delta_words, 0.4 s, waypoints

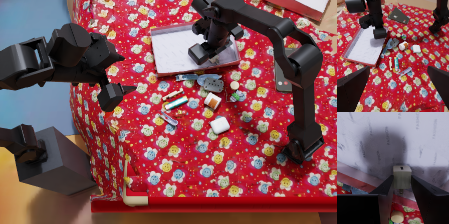R 136 881 541, -1 100 1, 80 0 60, 21. L -116 649 348, 70 66 28, 38 -2 -93, 86. Camera 934, -2 94 35, 100 2 0

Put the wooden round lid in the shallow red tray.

R up 23 near 2 cw 1 open 15 L tipaway 0 open 1
